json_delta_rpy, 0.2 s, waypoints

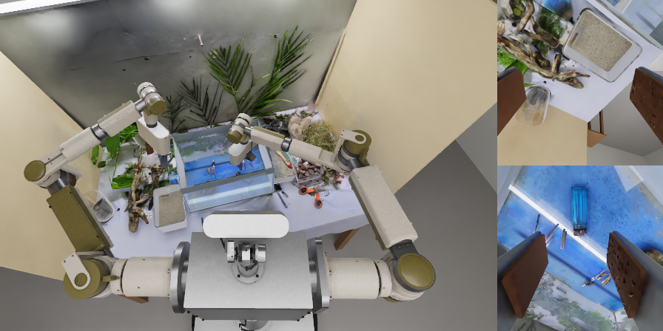R 538 41 161, 6 5 -100, -82 58 -1, 45. L 452 354 327, -17 15 -98, -70 -72 1, 80. Camera -148 -18 1255, 52 3 -85, 1 -100 -2

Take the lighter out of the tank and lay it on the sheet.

{"right": {"position": {"x": -2.9, "y": -0.2, "z": -63.4}, "rotation": {"roll": 0.0, "pitch": 0.4, "yaw": 0.2}, "grip": 0.54}, "left": {"position": {"x": 0.0, "y": -2.9, "z": -0.2}, "rotation": {"roll": 0.0, "pitch": 0.2, "yaw": 0.0}}}
